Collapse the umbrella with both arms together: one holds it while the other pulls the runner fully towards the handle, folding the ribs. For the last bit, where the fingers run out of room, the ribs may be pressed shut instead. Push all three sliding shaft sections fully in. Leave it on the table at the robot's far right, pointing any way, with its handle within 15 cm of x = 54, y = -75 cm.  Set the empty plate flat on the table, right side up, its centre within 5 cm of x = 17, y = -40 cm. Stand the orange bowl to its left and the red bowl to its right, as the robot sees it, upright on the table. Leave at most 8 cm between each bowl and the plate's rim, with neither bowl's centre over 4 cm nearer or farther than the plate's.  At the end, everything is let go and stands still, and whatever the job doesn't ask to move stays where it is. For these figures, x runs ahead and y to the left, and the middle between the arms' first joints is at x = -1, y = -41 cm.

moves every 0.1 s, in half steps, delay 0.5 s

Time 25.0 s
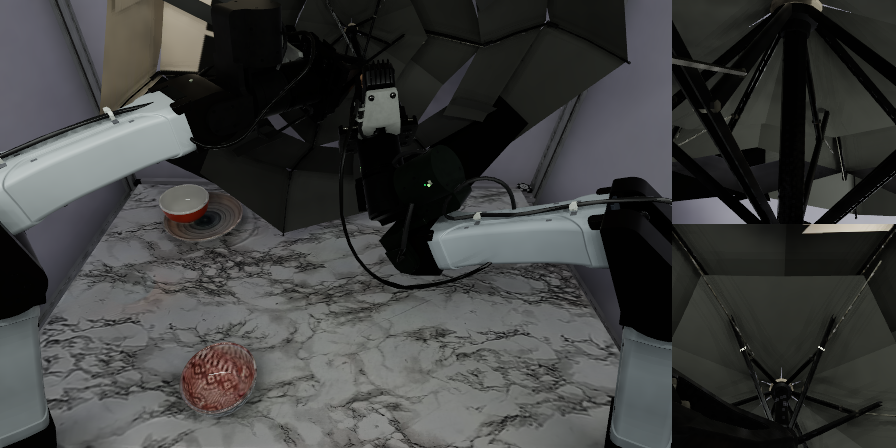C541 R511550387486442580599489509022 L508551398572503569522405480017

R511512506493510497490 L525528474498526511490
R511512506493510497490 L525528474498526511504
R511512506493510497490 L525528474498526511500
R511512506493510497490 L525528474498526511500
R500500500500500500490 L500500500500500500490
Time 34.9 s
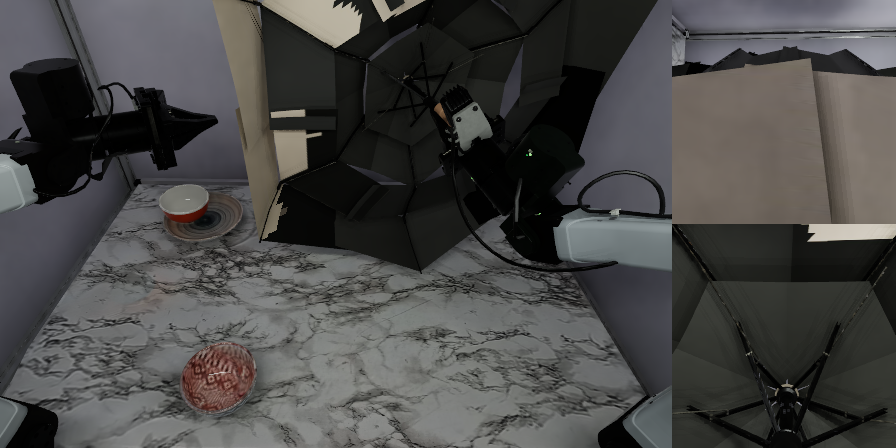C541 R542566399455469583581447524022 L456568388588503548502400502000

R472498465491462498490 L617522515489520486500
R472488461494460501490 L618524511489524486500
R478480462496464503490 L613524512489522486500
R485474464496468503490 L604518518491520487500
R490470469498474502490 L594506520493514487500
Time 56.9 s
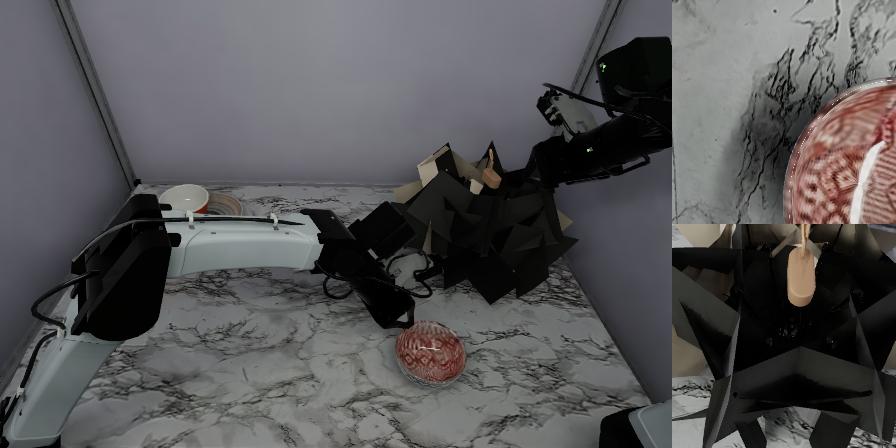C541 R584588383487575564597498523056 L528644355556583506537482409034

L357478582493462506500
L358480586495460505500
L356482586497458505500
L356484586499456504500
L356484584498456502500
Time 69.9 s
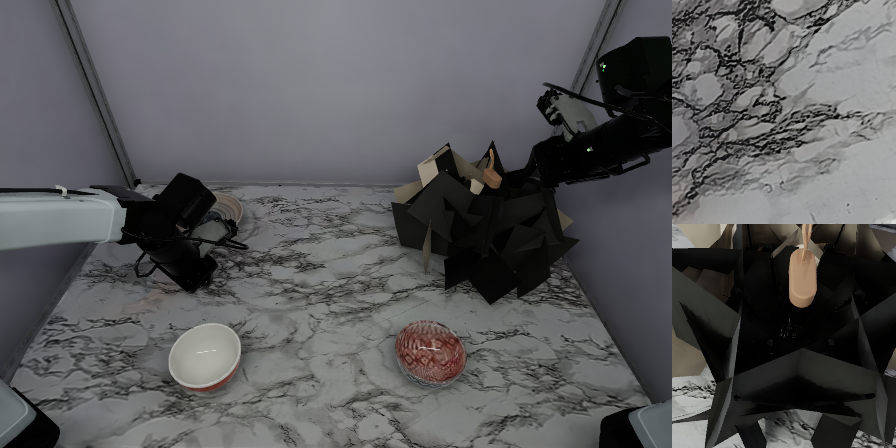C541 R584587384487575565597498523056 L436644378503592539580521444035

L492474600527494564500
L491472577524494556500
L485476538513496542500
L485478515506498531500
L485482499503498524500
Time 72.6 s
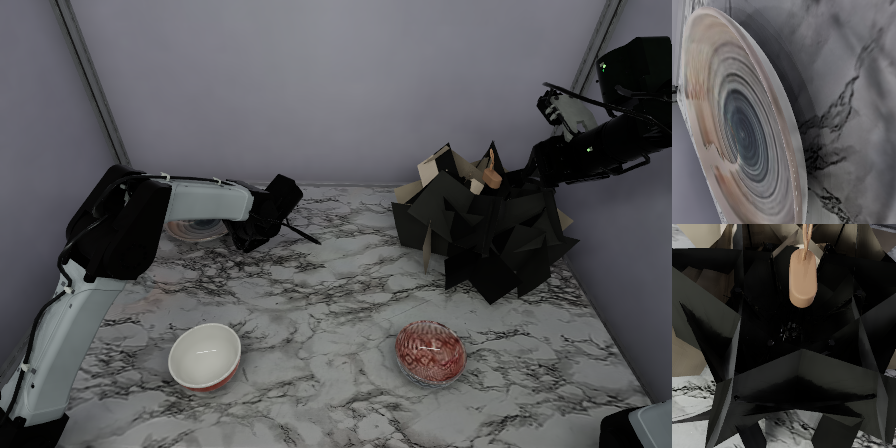C541 R584587384487575565597498523056 L439651422447559560542581458039

L488524513497502495500
L494514511500502492500
L496510509500500492500
L495510507500500492500
L495510505500500492500
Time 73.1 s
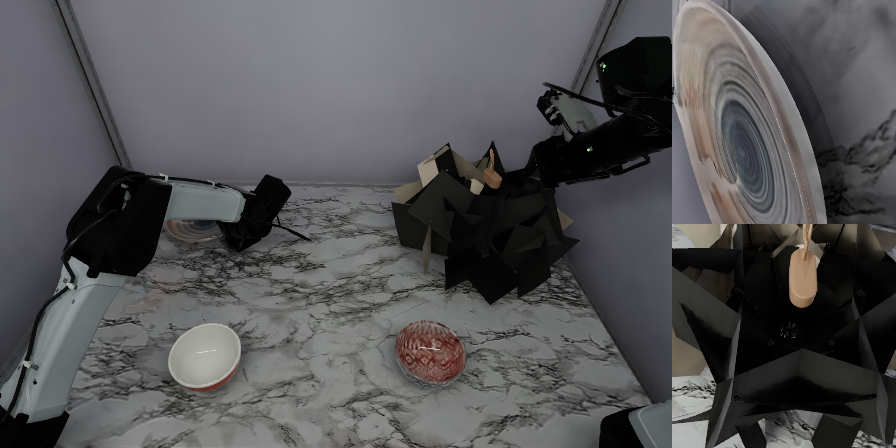C541 R584587384487575565597498523056 L433655428445558560542581460039

L495512505500500492461
L495510505501500494461
L494508501499500496480
L492498502502498500493
L494496499502498502493
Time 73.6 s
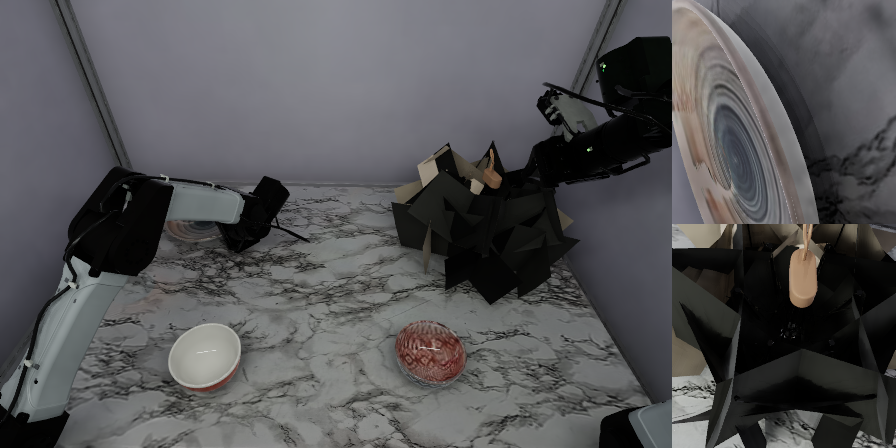C541 R584587384487575565597498523056 L432657428445559560541581458039

L493496497503498504493
L493496497
L493496497
L495494495
L495494495
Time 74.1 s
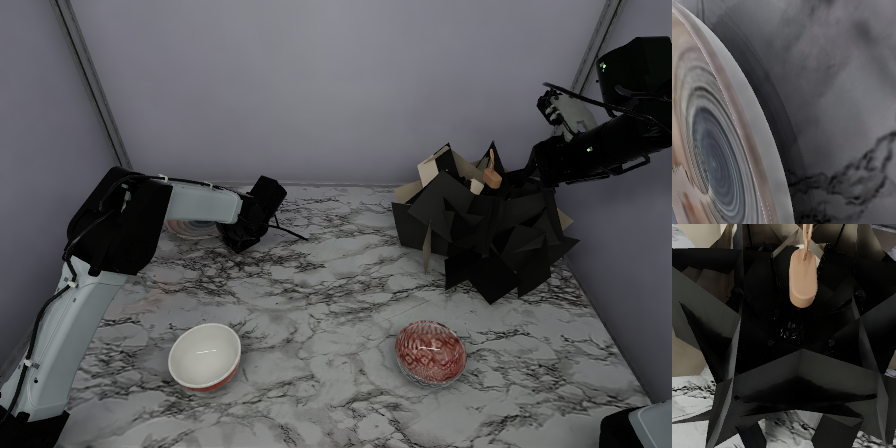C541 R584587384487575565597498523056 L433659429449562560545579457008

L495496495
L495494497
L497496496
L497494496
L497496496
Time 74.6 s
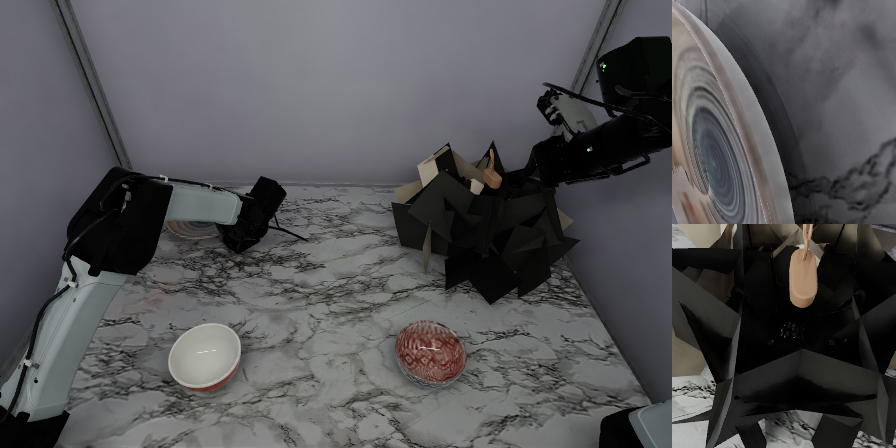C541 R584587384487575565597498523056 L433659430449561560545579459008

L498494498
L500496498
L500496498
L500496498
L500496500
L502496500
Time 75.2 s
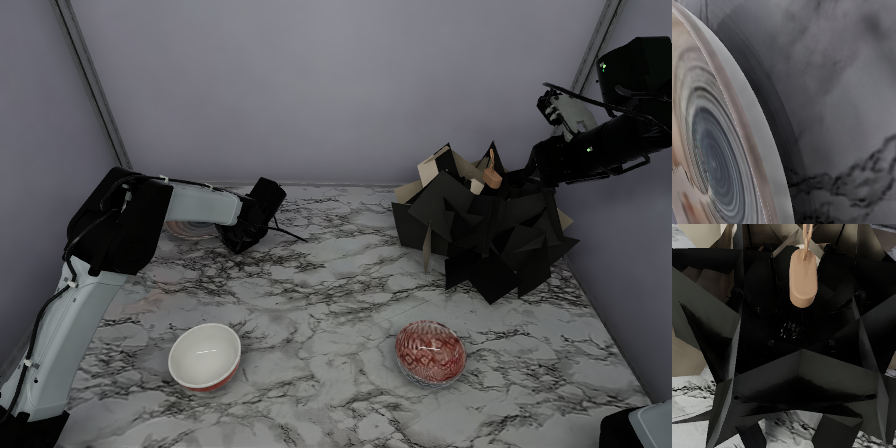C541 R584587384487575565597498523056 L432659429448560560544580459008

L502496500
L502486500
L502476502
L504456501
L509436502
L524416497505504495493
L538396494509506492493
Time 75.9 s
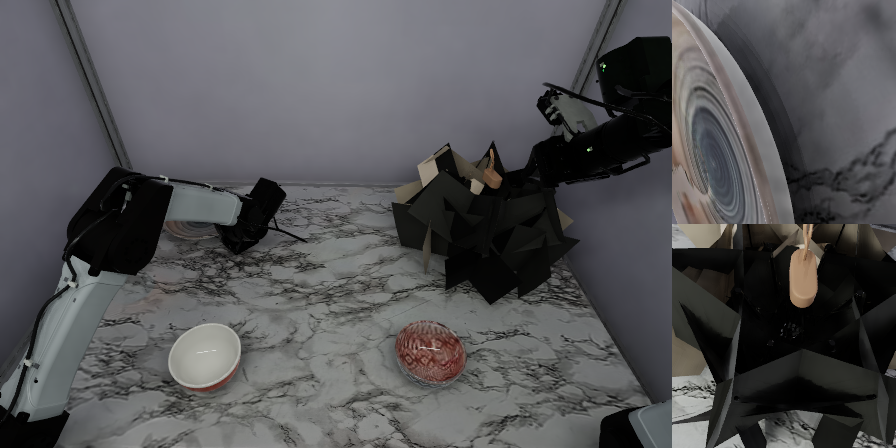C541 R584587384487575565597498523056 L432659429447560560544580459008

L561380488514510491493
L584368481520512488493
L611374465524518487493
L623390451523518485493
L627414431523520485493
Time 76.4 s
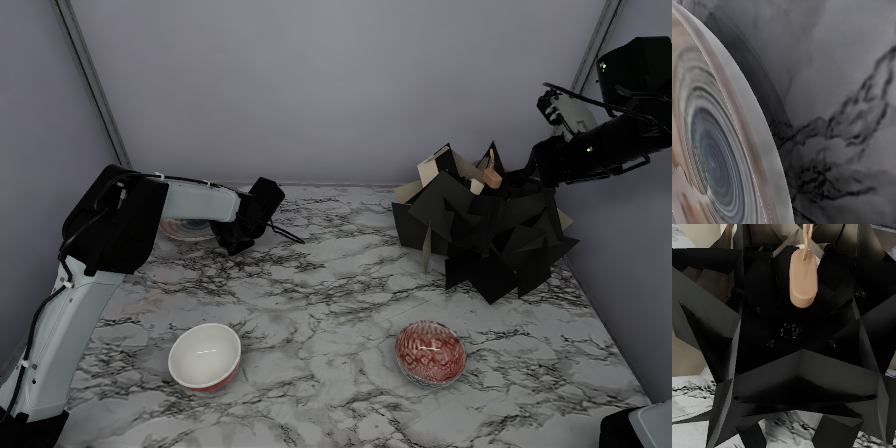C541 R584587384487575565597498523056 L429658425445563555541578452008

L621440414520520488493
L614460399516520491493
L614464395516520491493
L611462392518520488493
L606456389520520488493
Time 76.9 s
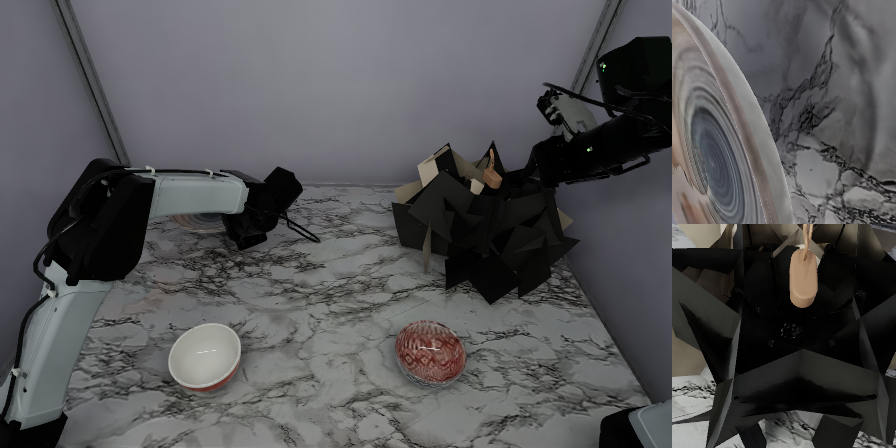C541 R584587384487575565597498523056 L441646417450564559536577447008

L599454386522520485493
L593454383522520485493
L584458379520520488493
L577460376520520488493
L570466374520520488493
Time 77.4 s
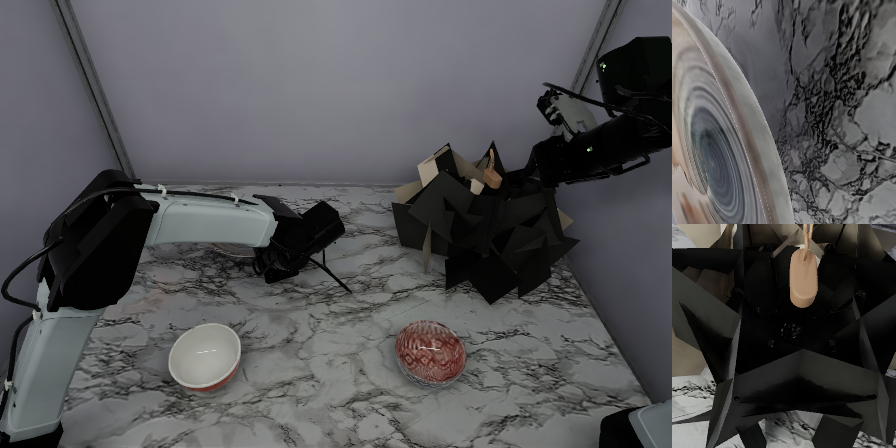C541 R584587384487575565597498523056 L465644392464565566526576440008

L564472371518520488493
L553486371518520488493
L548496372518520488493
L539510378518518488493
L535516383518518488493
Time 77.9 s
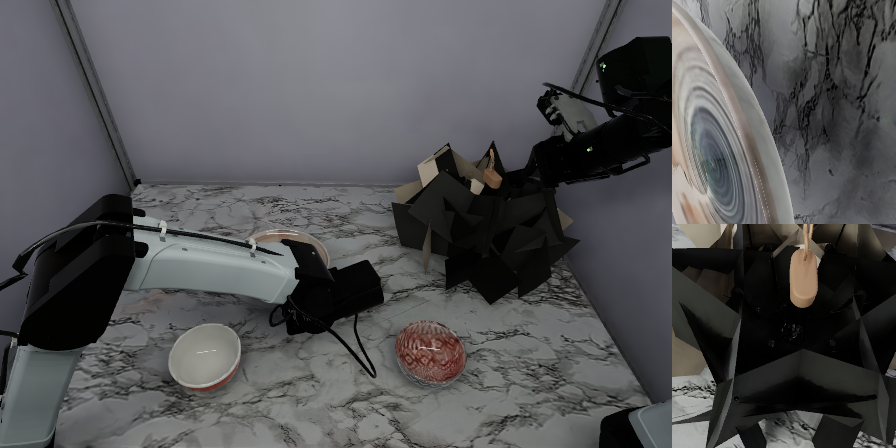C541 R584587384487575565597498523056 L482643365479566572516575436008

L530524398518514488493
L523536412517512493493
L516546438517508494493
L510554457516506499493
L507548482516502497493
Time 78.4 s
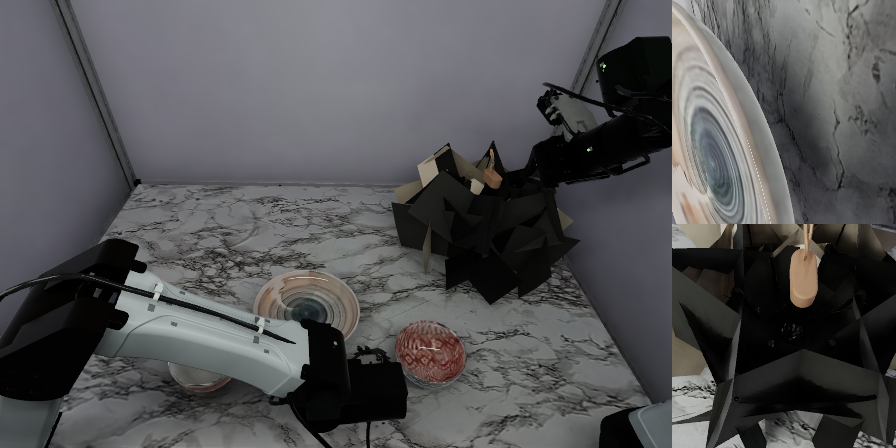C541 R584587384487575565597498523056 L491647336494566575506575434008

L511542496515502495493
L513530504515500493493
L515522505515502493493
L515514505515502495493
L513510504515502495493
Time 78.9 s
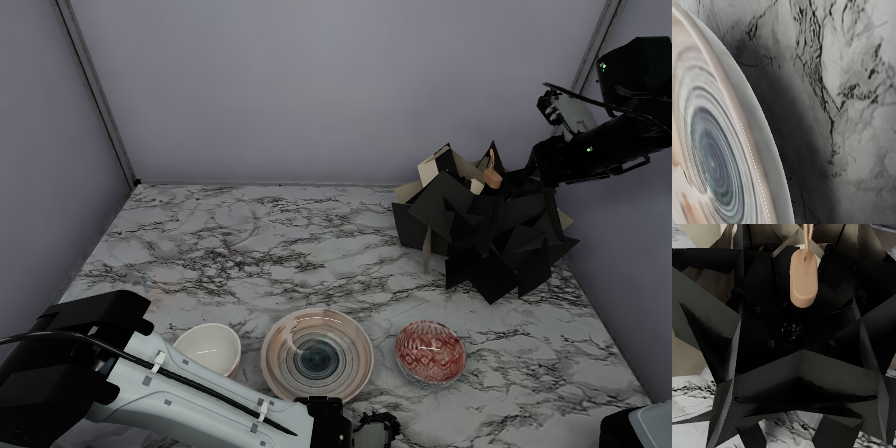C541 R584587384487575565597498523056 L493654319502565576502576435008

L511508504514502497493
L511508504514502497493
L511508504514502499493
L509508504514502499493
L509506502512502500493
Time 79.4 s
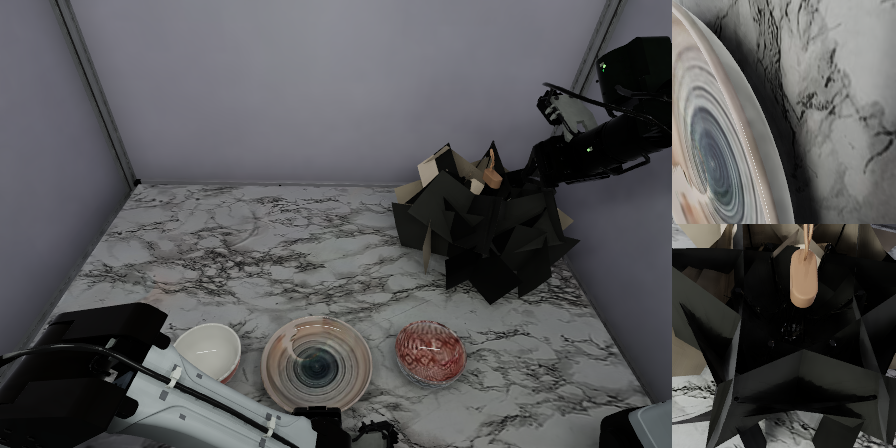C541 R584587384487575565597498523056 L494658319502565576504576435008

L510500500507502496493
L508500498
L508498498
L506498499
L504498499
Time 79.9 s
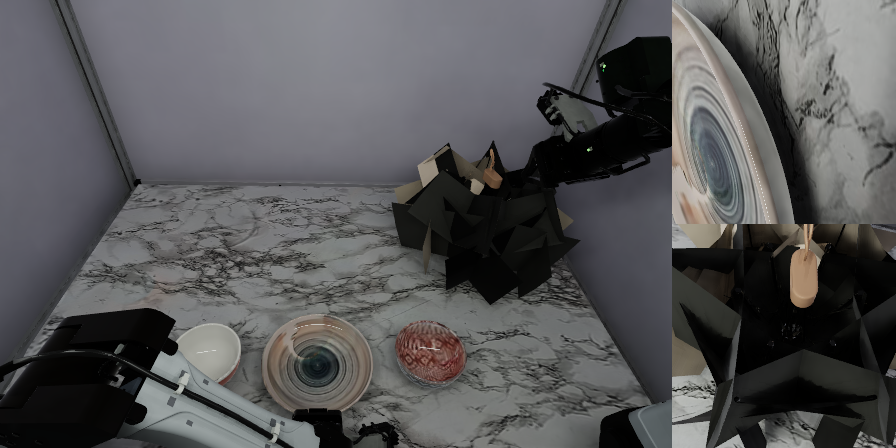C541 R584587384487575565597498523056 L494659319502562579503579438008

L504498499
L504498499
L504498499
L504498499
L504498499
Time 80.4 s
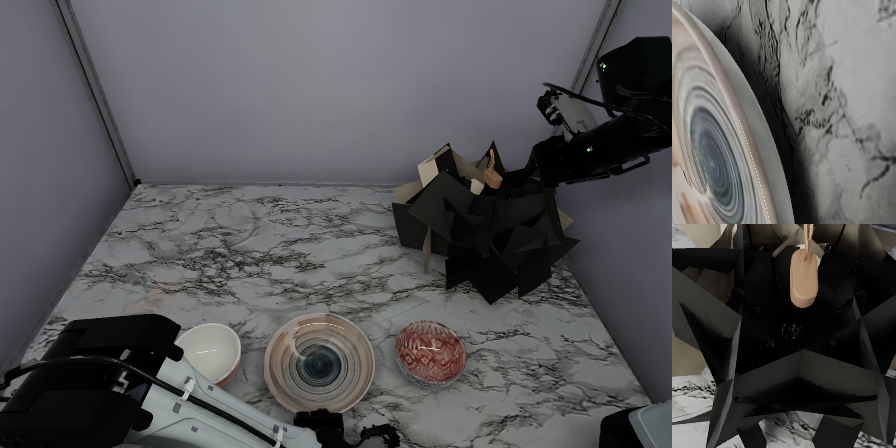C541 R584587384487575565597498523056 L495660320504560580504580440008

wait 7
L498502500
L498504500
L498504500500500502522
L498504498500500502522
L498506498498500502518
L491518494493498504500
L488524492489498506500
L488524490489498506500
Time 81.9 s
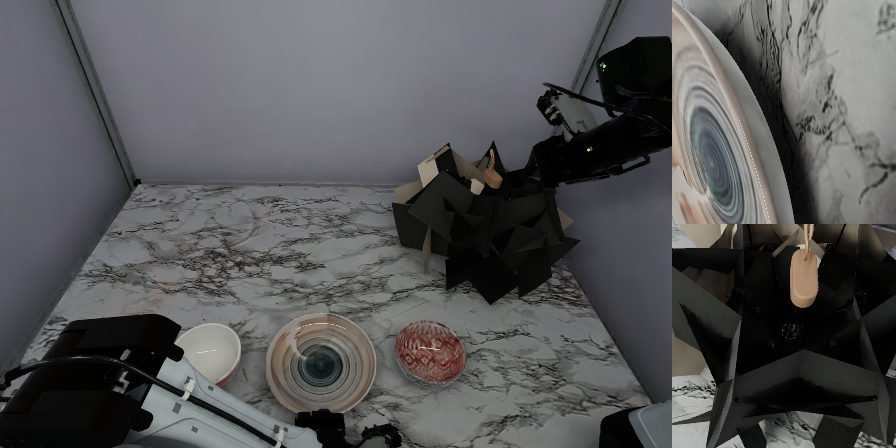C541 R584587384487575565597498523056 L495659320504560580505580440009

L487520486489498506500
L488514482489498506500
L491500473491498504500
L493488467492498502500
L495468466491498494500
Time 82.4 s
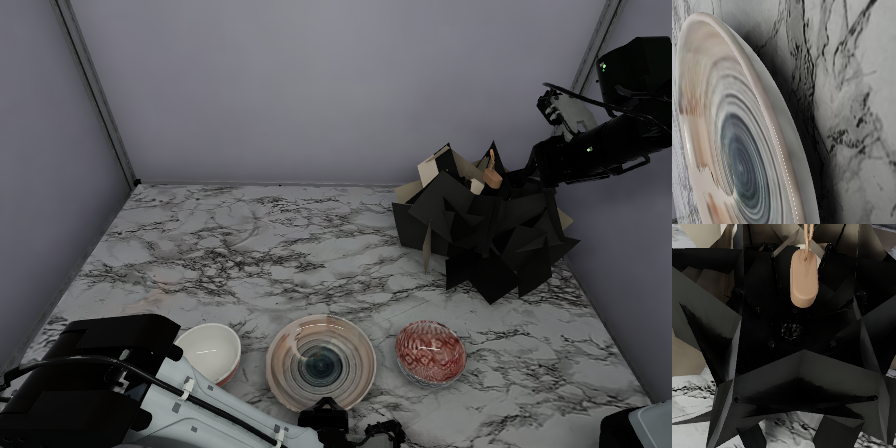C541 R584587384487575565597498523056 L497657321506556583506583444028

L491454467487498488500
L485432478482498479500
L485404487475498468500
L481392496472498463500
L482400502470500461500
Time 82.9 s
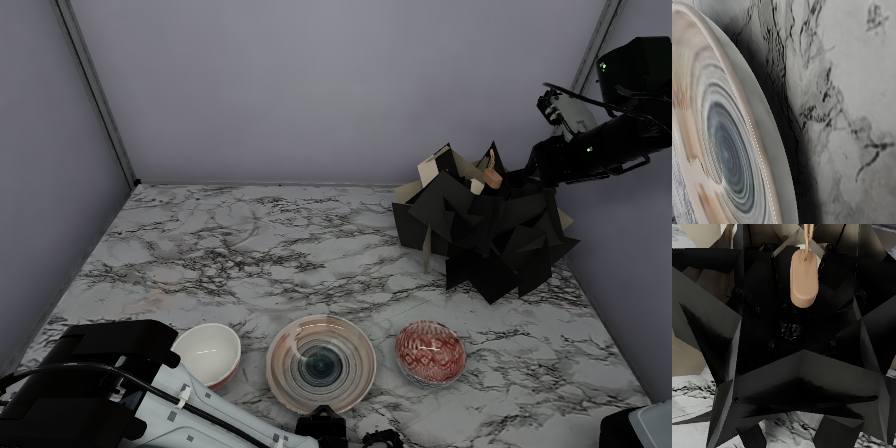C541 R584587384487575565597498523056 L495657317504558581502581442028

L485430505473502469500
L487454509477502476500
L493478507483502485500
L499492504488500490500
L500500502491500494500
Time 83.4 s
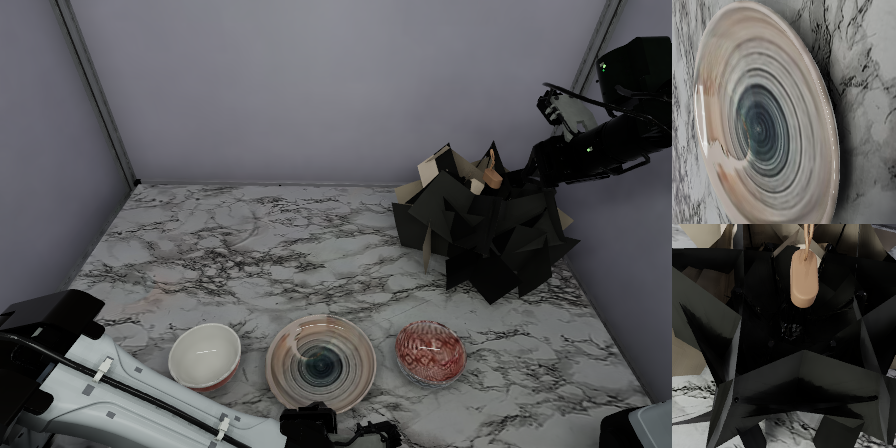C541 R584587384487575565597498523056 L493644313513564575512575434028

L498500502493500493500
L499498504493500493500
L499498504494500493500
L499496504495500495500
L502492502497500495500
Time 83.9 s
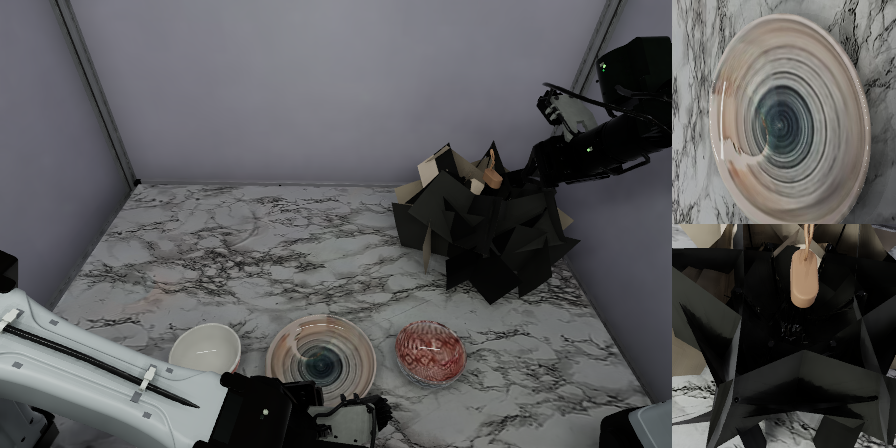C541 R584587384487575565597498523056 L491636313520569569518567428028

L502494500
hold
hold
hold
hold
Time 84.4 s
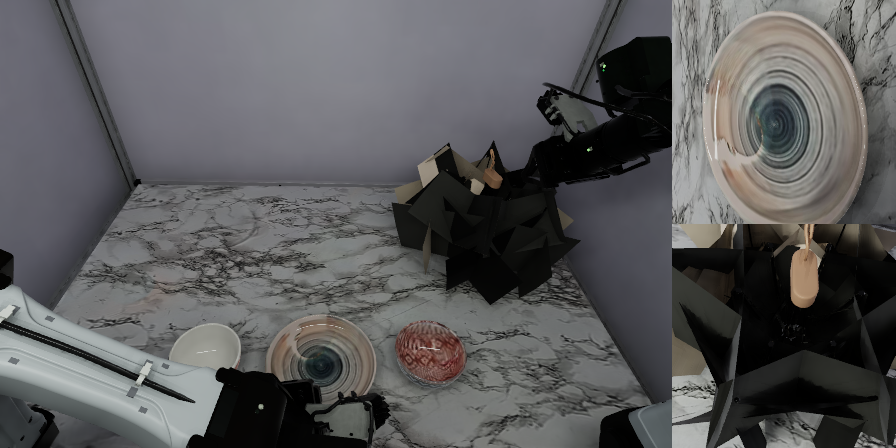C541 R584587384487575565597498523056 L491636314521570568519565426028

hold
hold
hold
hold
hold
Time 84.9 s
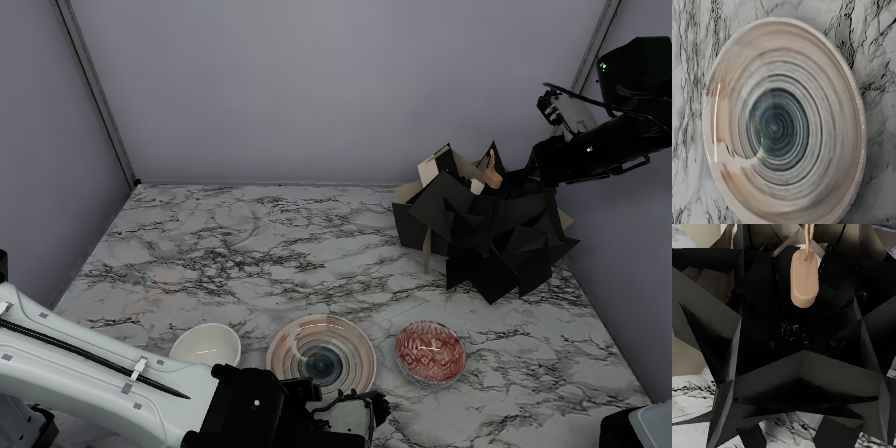C541 R584587384487575565597498523056 L491635314522571567520564426028

hold
hold
hold
hold
hold
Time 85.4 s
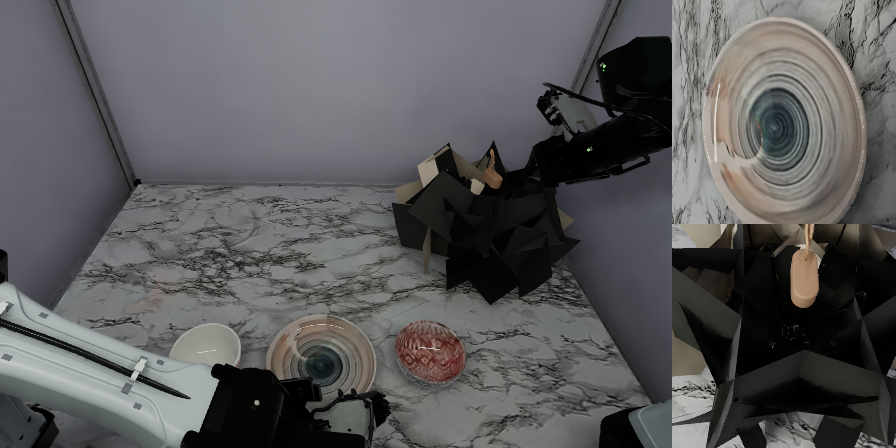C541 R584587384487575565597498523056 L491635314522571567520564426028

hold
hold
hold
hold
hold
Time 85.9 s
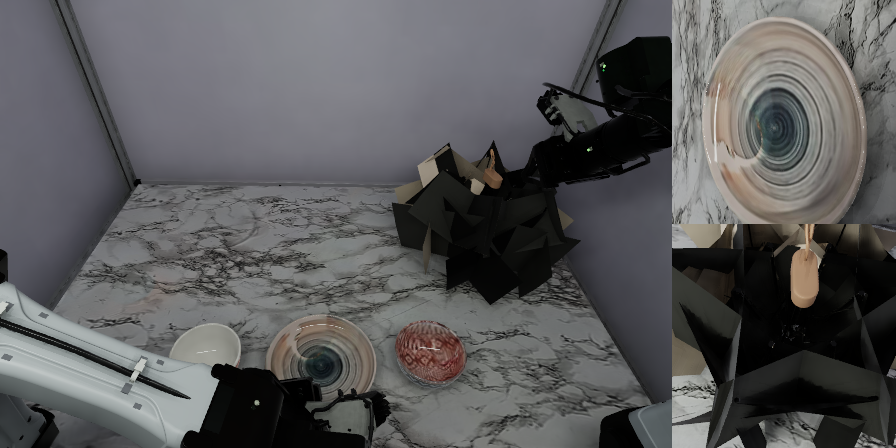C541 R584587384487575565597498523056 L491635314522571567520564426028

done
